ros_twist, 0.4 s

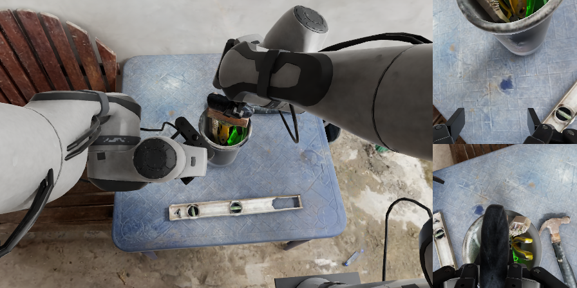R 502 -110 305, 9 31 -95, 94 -34 -2, 29. L 398 43 206, 36 -4 -93, -74 -62 -26, 78. Camera 78 -11 1005, 42 -7 -91, -7 -100 5

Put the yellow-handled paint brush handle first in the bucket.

right_twist: {linear: {x: 0.004, y: -0.002, z: -0.083}, angular: {x: -0.01, y: 0.00, z: 0.01}}
right_gripper: {position: 0.000}
left_twist: {linear: {x: -0.066, y: -0.087, z: -0.095}, angular: {x: 0.04, y: 0.18, z: -0.44}}
left_gripper: {position: 0.077}
